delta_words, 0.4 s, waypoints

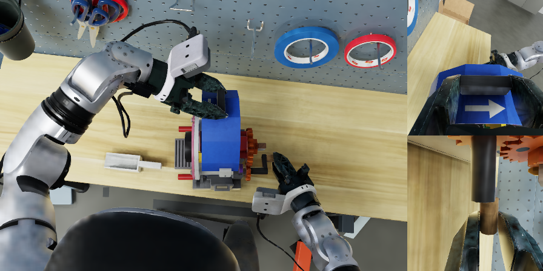R 148 738 124, -34 47 81, 0 -87 50, 15. L 28 555 187, 87 46 -19, 0 -37 -93, 46. Camera 811, 0 97 23, 100 0 0

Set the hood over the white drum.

R right 0 tipaway 0 close 7 L down 11 near 7 tipaway 0 close 45
